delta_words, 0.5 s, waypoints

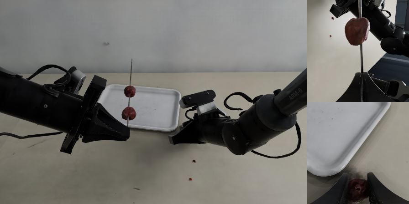R 89 438 427, -32 64 70, 91 0 42, 22. L -58 282 266, 86 50 4, 50 -86 3, 2. Camera 459, -1 63 77, 100 1 0

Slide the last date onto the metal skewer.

R left 33 up 91 away 102 tipaway 25 ccw 19 tipright 13 close 2 L right 0 tipaway 0 close 2
